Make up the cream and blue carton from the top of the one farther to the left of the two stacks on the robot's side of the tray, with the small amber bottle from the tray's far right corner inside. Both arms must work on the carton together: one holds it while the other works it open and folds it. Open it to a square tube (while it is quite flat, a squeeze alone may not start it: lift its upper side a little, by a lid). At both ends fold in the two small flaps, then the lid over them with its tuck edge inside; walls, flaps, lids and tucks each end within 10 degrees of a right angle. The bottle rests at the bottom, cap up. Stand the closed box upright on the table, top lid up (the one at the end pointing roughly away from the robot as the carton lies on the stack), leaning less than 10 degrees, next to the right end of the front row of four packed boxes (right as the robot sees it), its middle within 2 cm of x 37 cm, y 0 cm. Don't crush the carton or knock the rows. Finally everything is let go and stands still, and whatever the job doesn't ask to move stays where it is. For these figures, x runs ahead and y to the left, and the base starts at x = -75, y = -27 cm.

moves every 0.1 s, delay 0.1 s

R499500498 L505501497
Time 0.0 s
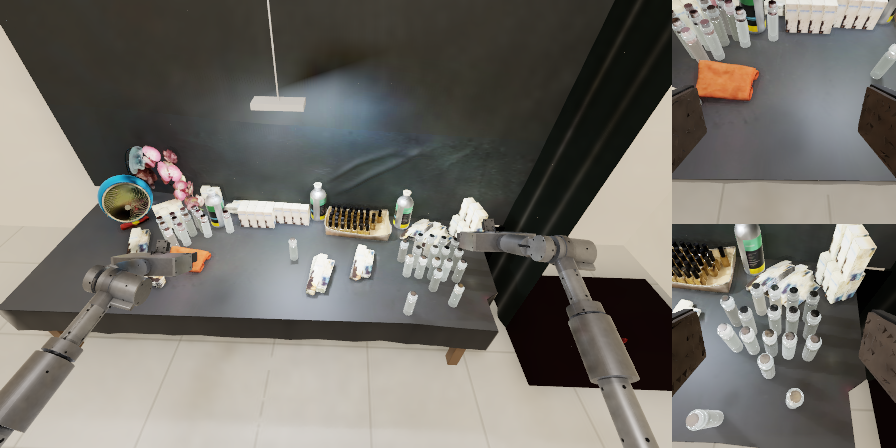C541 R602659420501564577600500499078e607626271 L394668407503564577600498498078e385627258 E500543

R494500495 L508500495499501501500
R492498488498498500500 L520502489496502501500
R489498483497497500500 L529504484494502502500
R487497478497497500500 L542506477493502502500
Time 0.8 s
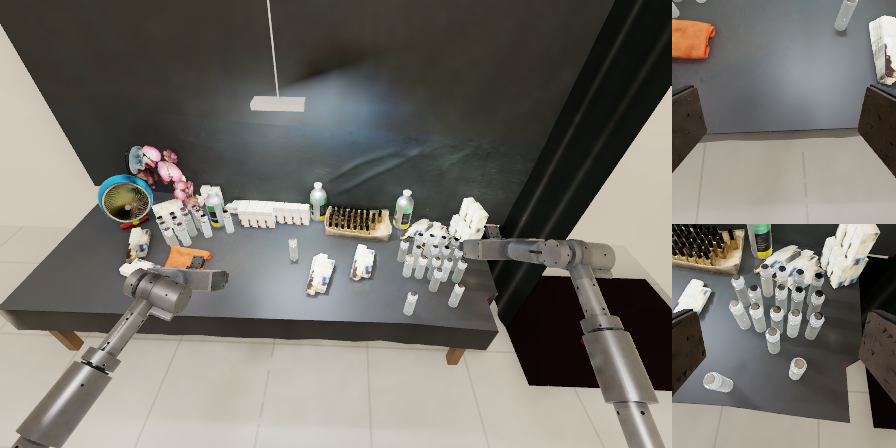C541 R599655404498569573600499504078e607627262 L423674389504578562600500492078e399628255 E500543

R485496471496496500500 L555506471491504502500e508499505
R486496471496497500500 L553508471491504503500
R486495471496497500500 L554508471491503502500
R486495470496496500500 L555507471491503502500e512498513
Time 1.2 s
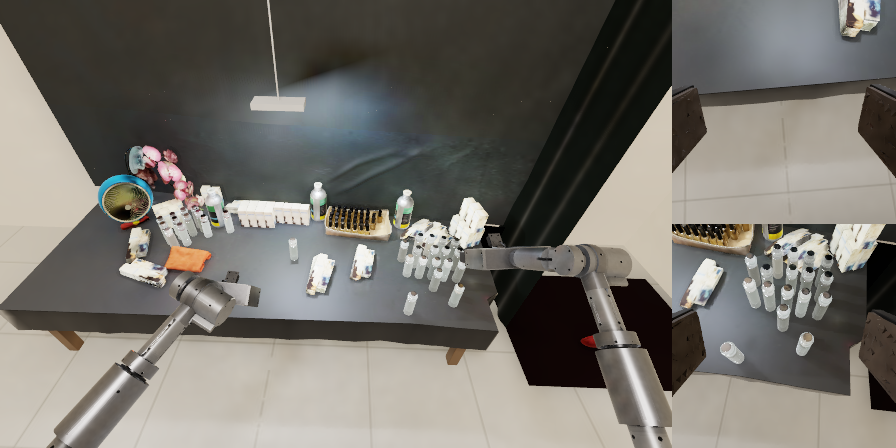C541 R594652393496572569600499508078e607628255 L447677376506586550599501488078e406628257 E500543

R485495470496496500500 L554507471491504502500e506498518
R486495471496496500500 L552507472491504503500
R486495471496496500500 L553506472491504502500
R486495471496496500500 L556506472491504502500e517495522
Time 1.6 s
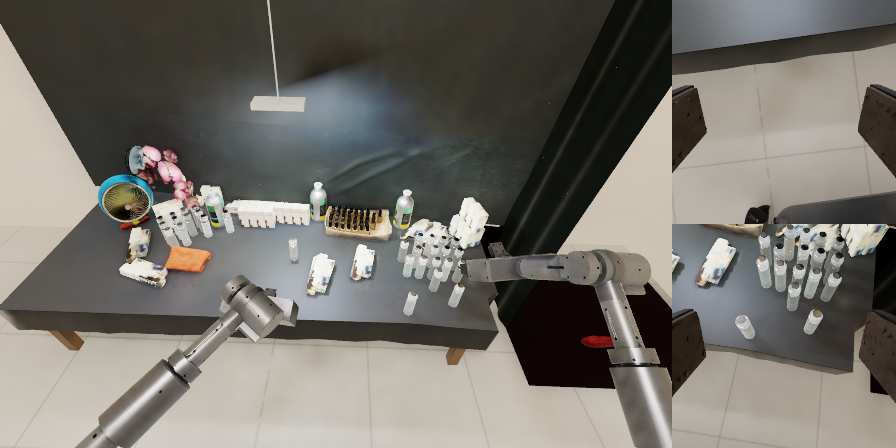C541 R590650381494576565599498512078e607628249 L469681363505593537598502482078e413627263 E500543

R485496470496496500500 L555507472491503502500e514493527
R489498482497498500500e498500492 L530502487496503502500e505496520
R490498483497498501500 L530502486496502501500
R492498488e499500495 L520503490497501501500e503496516
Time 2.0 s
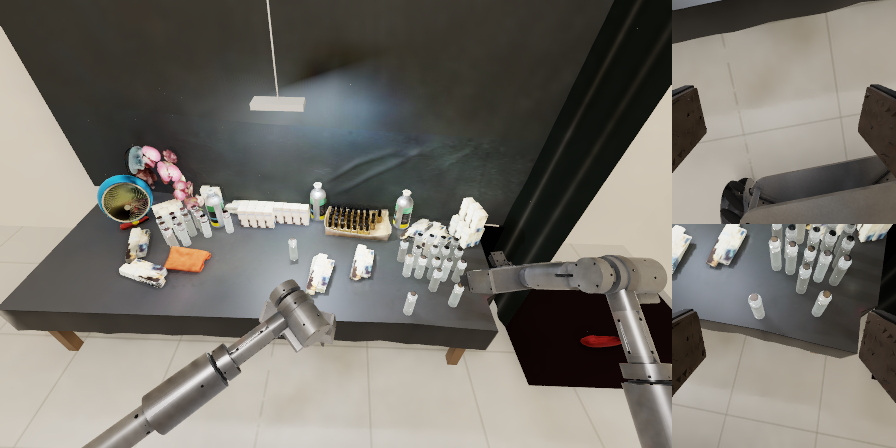C541 R587648372492579561599499515078e607628245 L486684354503596526598502480078e419624271 E500543

R490497483498497500500 L532503485495503501500e508493521
R491498487e499500495 L519503491497502502500e504494518
R491499487498498500500 L523501490497502501500
R493500492e499500497 L512502495e501495514
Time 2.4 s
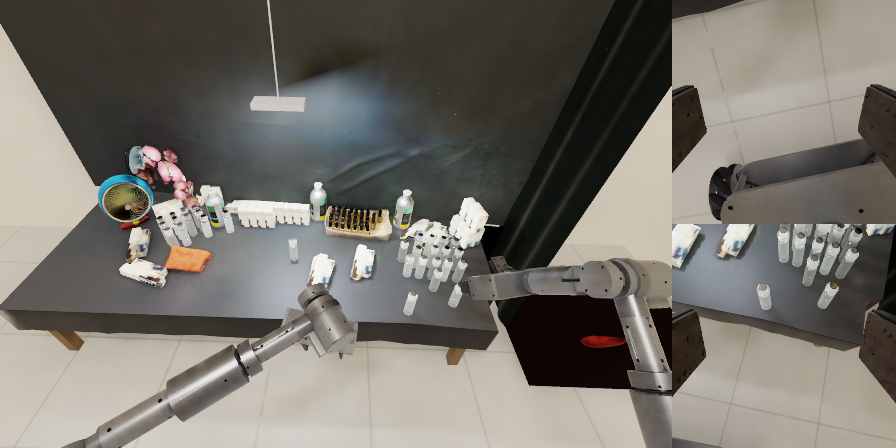C541 R585647366491580559599499517078e607627243 L496685348503598520597502477078e423622277 E500543

R492498489498498501500 L519501492498501500500e504493518
R492498489 L517502493498501501500
R492499491 L513501495498502501500
R494500495 L506500499e499496511
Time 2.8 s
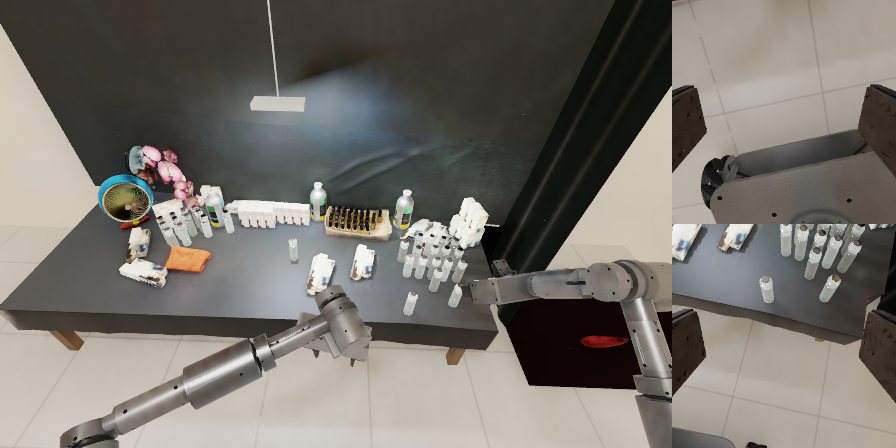C541 R584646363490581558598499517078e606627241 L504686344503599515597501475078e425620282 E500543

R495501498 Le495498509
R495501499 L498500504
R495501499 L499500502
R495500499 L499500502
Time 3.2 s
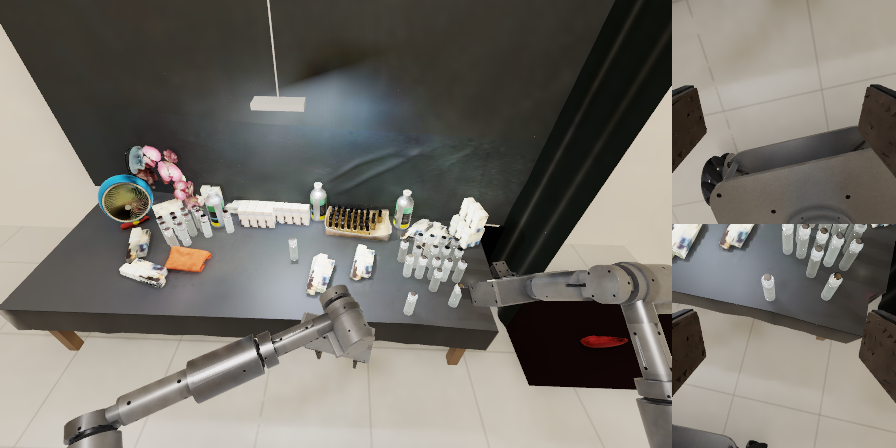C541 R584646363490581558598499518078e606627240 L504686343503599514597501475078e425619284 E500543

R495500499 L499500502
R497501500
hold
hold
hold
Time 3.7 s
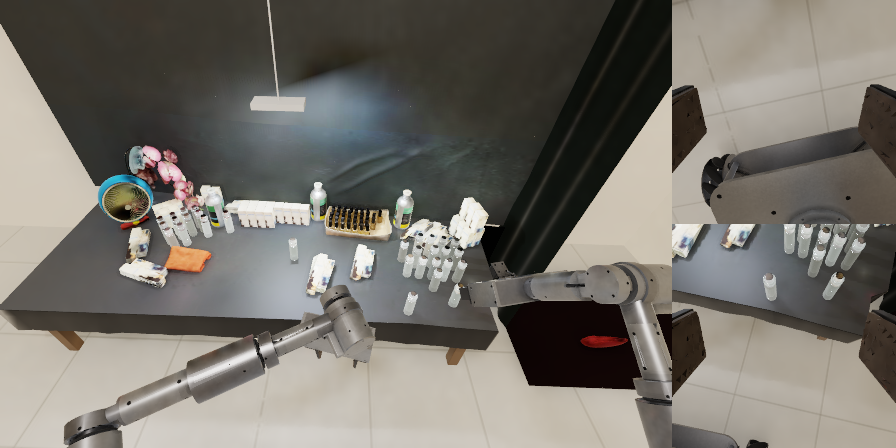C541 R583646362490581557598500518078e606628240 L504686343503599515597501475078e425619284 E500543

hold
R500507500e501507501 L500507500e500507499
R500514500e501514501 L500514500e500514499
R500518500e500518501 L500518500e499518500
R500518500e500518501 L500518501e499518500
R500512500e500512501 L500512501e500512500
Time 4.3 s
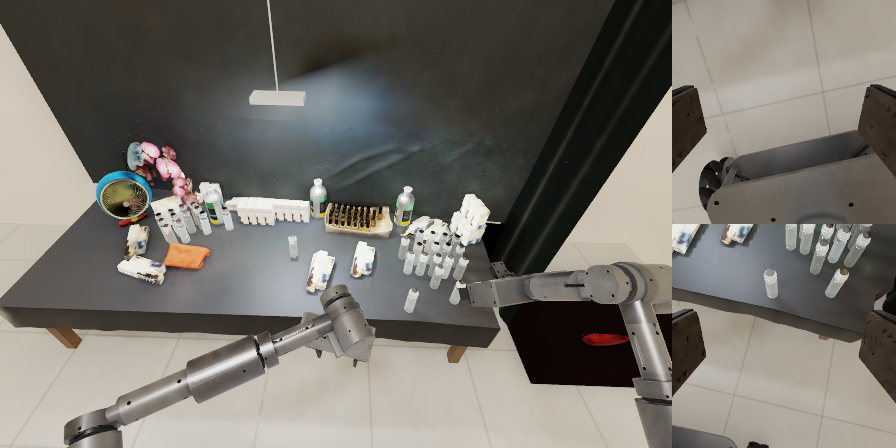C541 R582651361489581557598500519078e606631239 L503690342503599515597501475078e425622282 E500543

R500506500e500506501 L500506500e499506499
R500503500e500504501 L499503500e499504499
R500503500e499505502 L499503500e499505500
R500503500e499506502 L500503500e499505500
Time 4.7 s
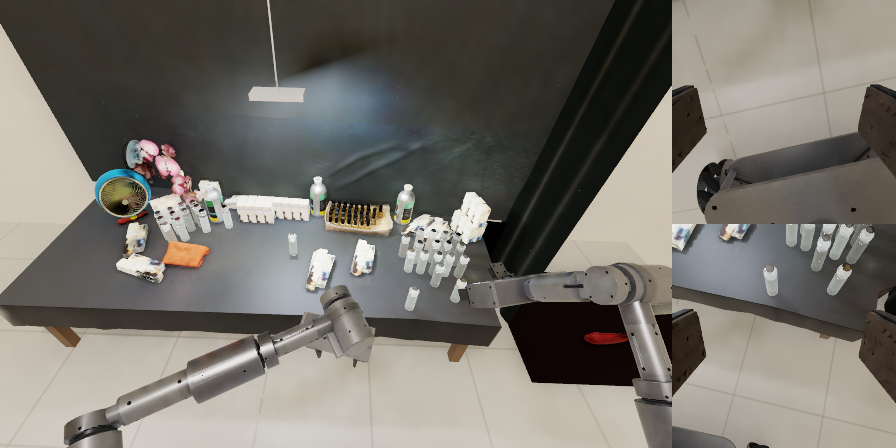C542 R582649359489581557598500519078e607629237 L504688340503599516597501475078e425621280 E500543

R500503500e500504501 L500504500e500504500
R500503500e500503501 L500503500e500503500
R500503500e500504502 L500503500e500504500
R500503500e500505502 L500503500e500505500
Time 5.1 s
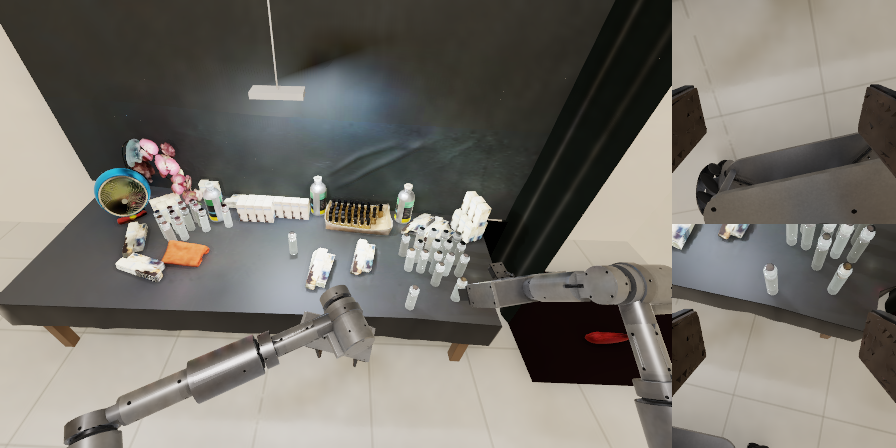C542 R583648359489581557598500519078e607629237 L504688340503599516597501475078e425621280 E500543

R500503500e500506503 L500503499e499506500
R500504500e500505502 L500504500e499505500
R500503500e500504501 L500503500e500504500
R501503500e499505502 L500503500e500505500
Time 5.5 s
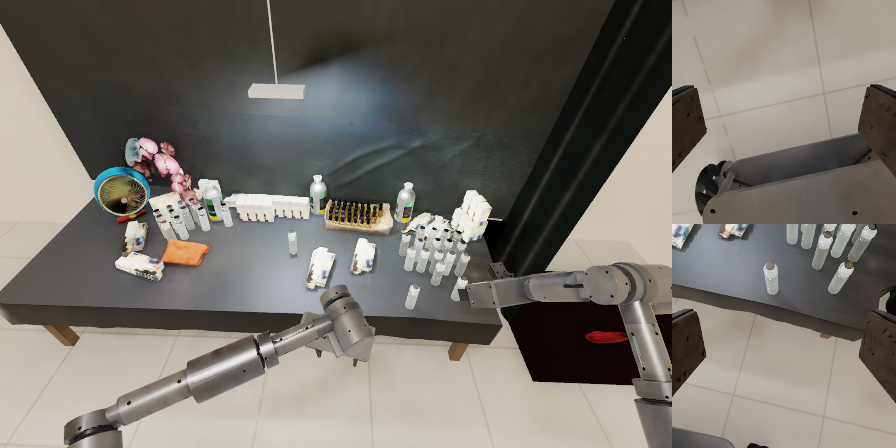C542 R585648360489581557598500519078e609628238 L506687341503599516597501475078e428620281 E500543

R501503500e499506503 L500503500e499505500
R500504500e500504502 L500504500e499504500
R500503501e500503502 L500503500e499503500
R500503501e500504502 L500503500e500504500
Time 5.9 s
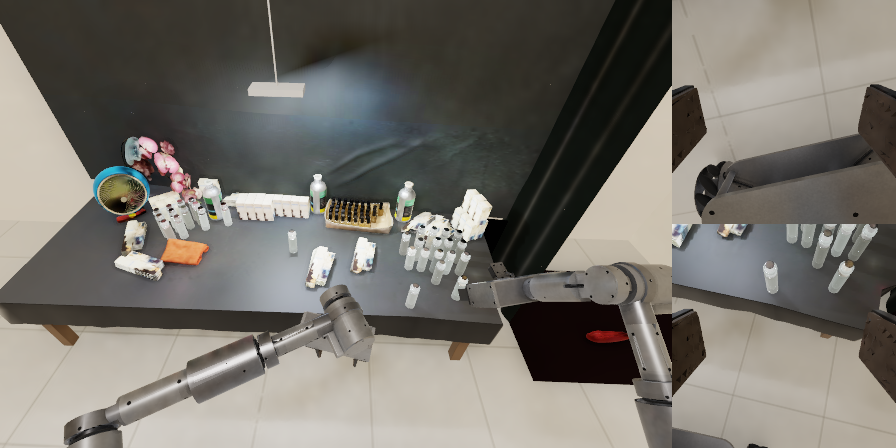C542 R585648360489581557598500519078e609629238 L506687341503599516597501475078e428620281 E500543

R500503500e500505502 L500503500e500505500
R500503500e500506502 L500503500e499506500
R500503500e500504501 L500502500e499504500
Re500501501 Le499502499
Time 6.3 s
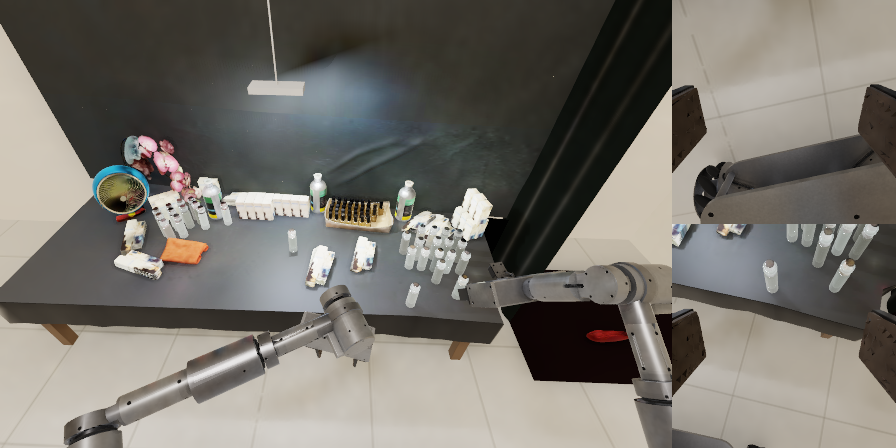C542 R580650359489581557598500519078e604631237 L501690340503599516597501475078e422623280 E500543

Re500501501 Le499502499
Re499501502 Le499502500
Re499501502 Le499502500
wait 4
B505501499
B510502499
B515502499
B518503500
B519503500
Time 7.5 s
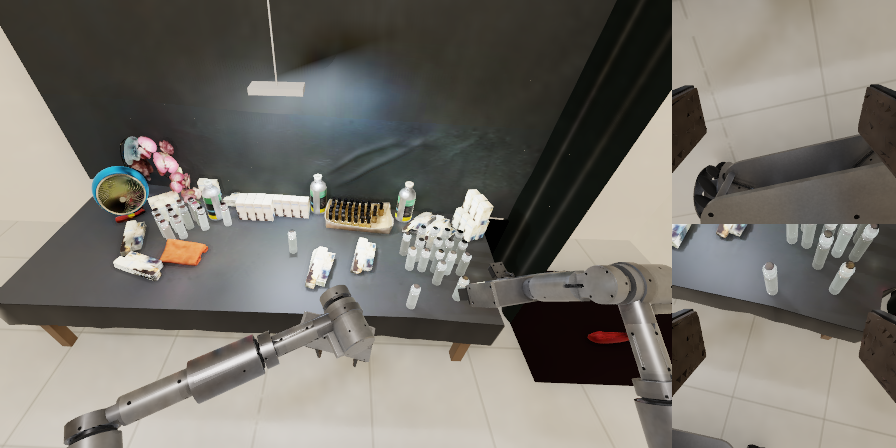C542 R580650360489581557598500519078e604631238 L501690342503599516597501475078e422623281 E500543

B519504500
B518504500
B518504500
B518503500
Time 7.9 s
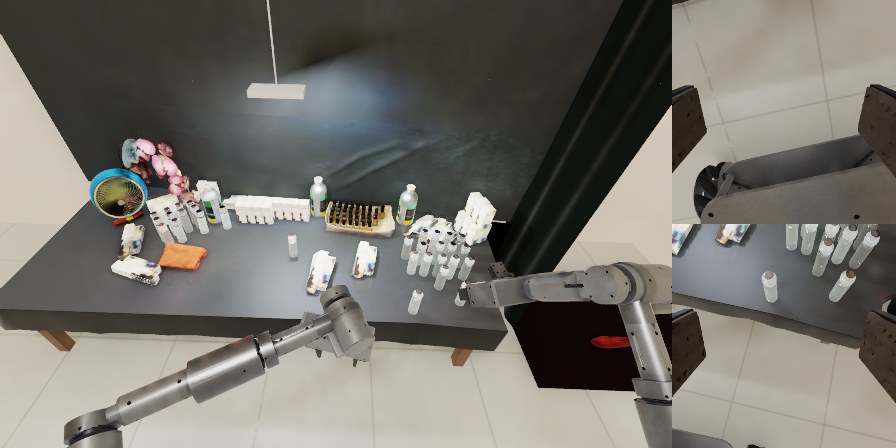C542 R584647362488581557598500520078e610628241 L506686343503599516597501477078e428619281 E500543

B519503500
B519503500
B519503500
B519504500
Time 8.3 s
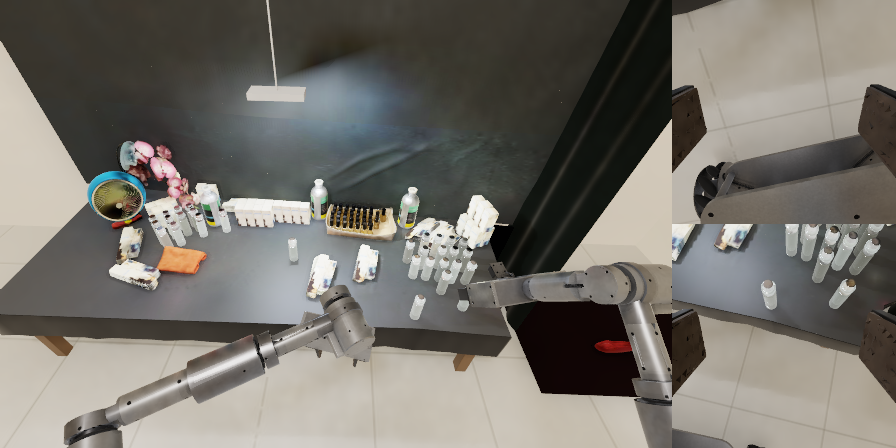C541 R584647359489581557598500519078e608628238 L506687341503599516597501475078e427620281 E500543

B519504500
B519504500
B519503500
B519503500
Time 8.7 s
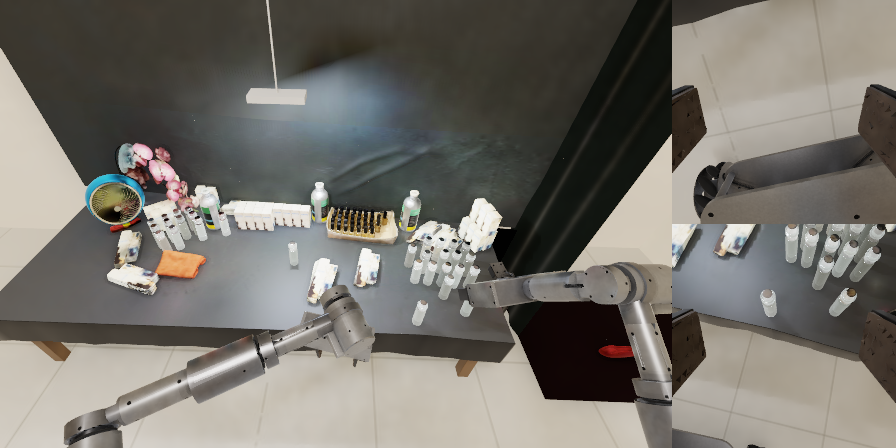C542 R578651359488581557598500520078e604632238 L500691339503599516597501477078e423624278 E500543

B519503500
B518504500
B518504500
B518504500
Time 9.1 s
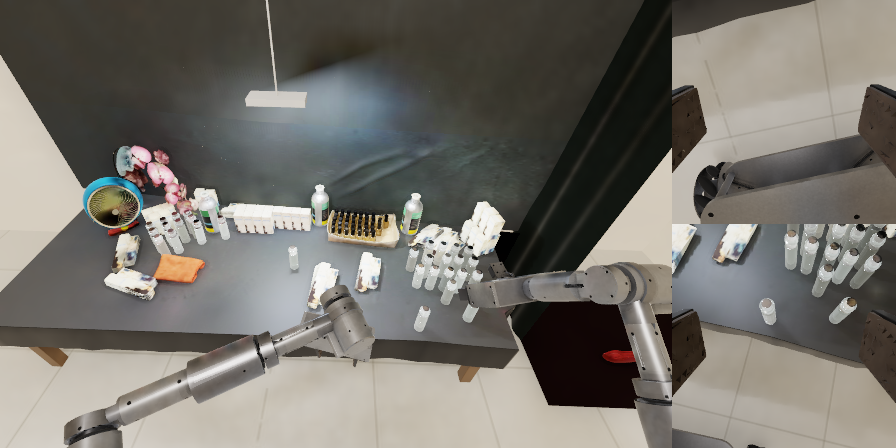C542 R582649359489581557598500519078e607629238 L504688340503599516597501476078e426621280 E500543

B519503500
B519503500
B519503500
B519503500
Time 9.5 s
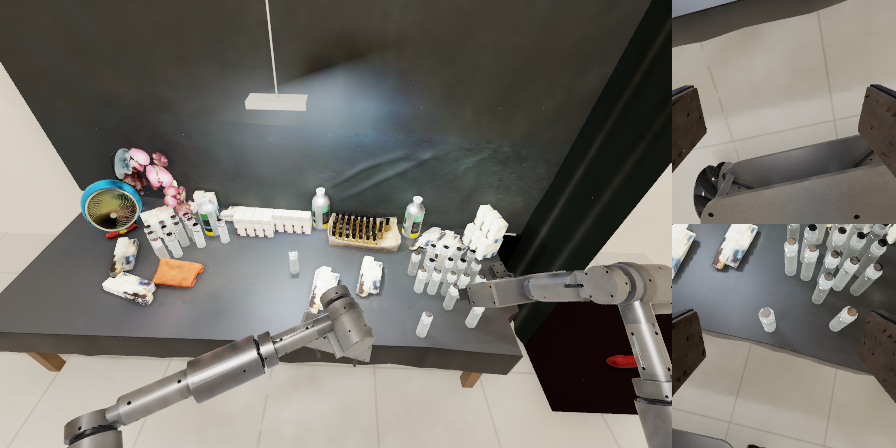C541 R583647361489581557598500519078e608628240 L505686342503599516597501476078e426619282 E500543

B519504500
B519504500
B519504500
B519503500
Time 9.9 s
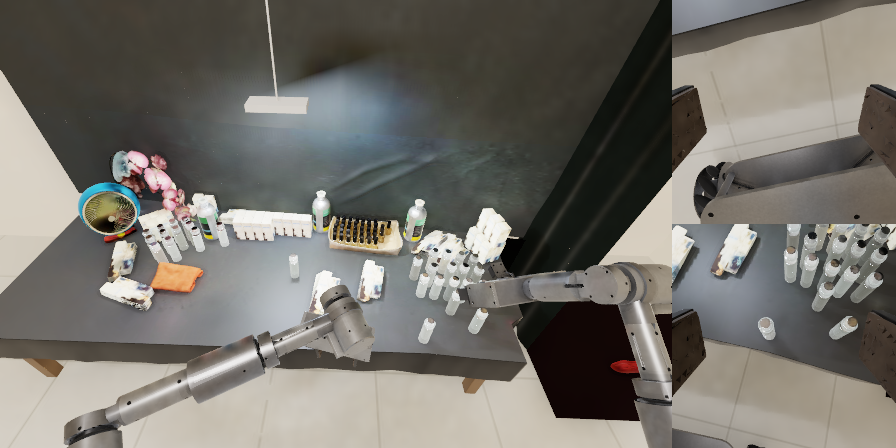C541 R582647363489581557598500518078e606628241 L504687344503599516597501475078e425620284 E500543

B518503500
B518503500
B518503500
B519504500
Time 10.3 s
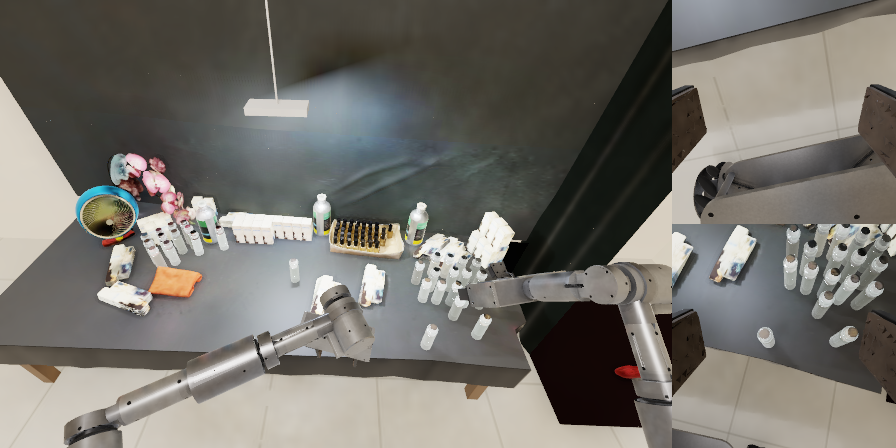C541 R580645362489581557598500519078e605626240 L502685343503599516597501476078e423618283 E500543

B519504500
B519504500
B519503500
B519503500
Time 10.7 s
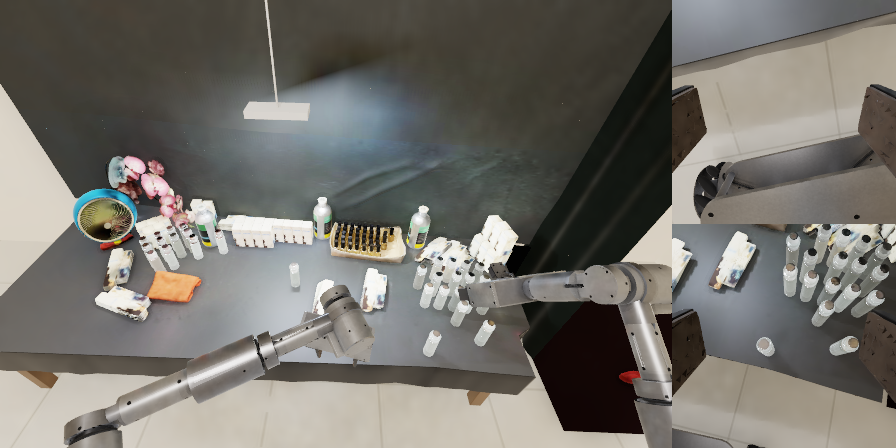C541 R580647363489581557598500519078e604628241 L501687344503599516597501476078e423619284 E500543

B519503500
B519504500
B519504500
B519504500
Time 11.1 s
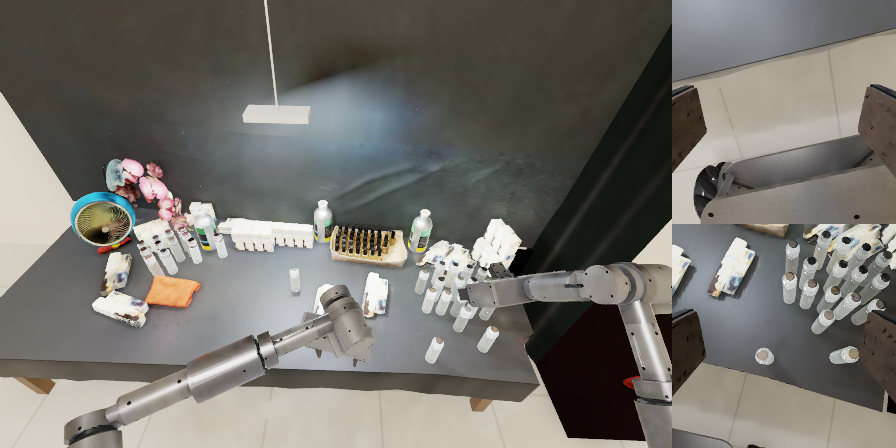C542 R584652359489581557598500519078e609633237 L506691340503599516597501476078e428624279 E500543

B519503500
B518503500
B518503500
B518503500
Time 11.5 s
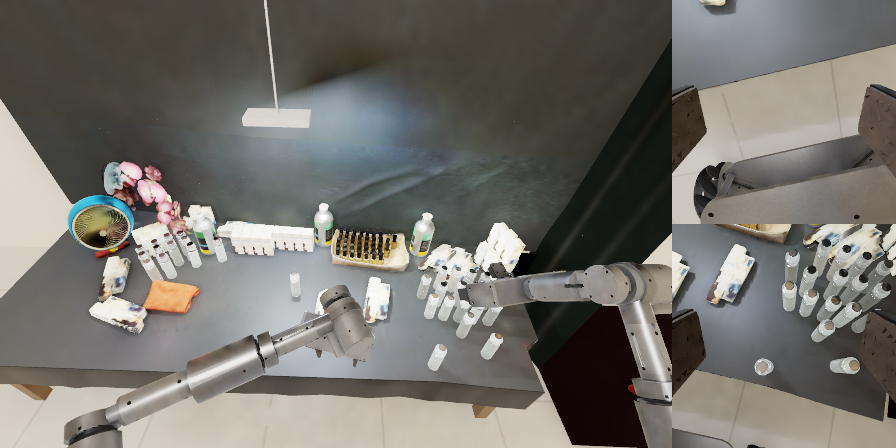C542 R583646360488581557598500520078e608626239 L505685341503599516597501476078e426618280 E500543

B519504500
B519504500
B519504500
B519503500
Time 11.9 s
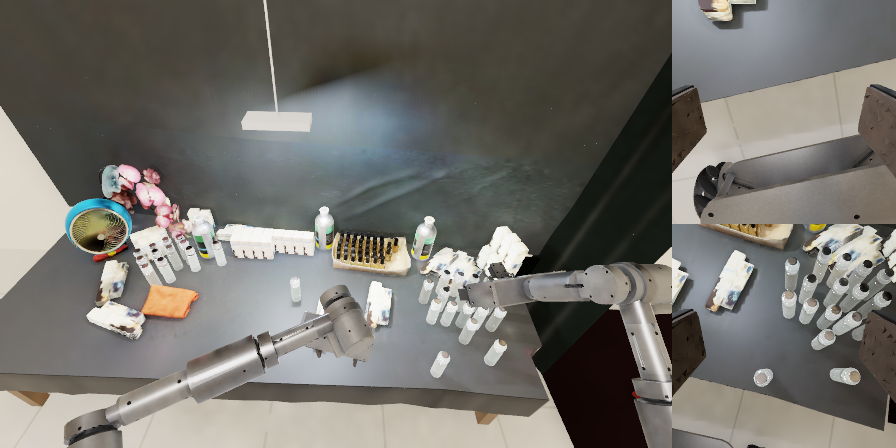C541 R582647361489581557598500519078e606628239 L504687342503599516597501475078e425619282 E500543

B519503500
B519503500
B519503500
B519504500
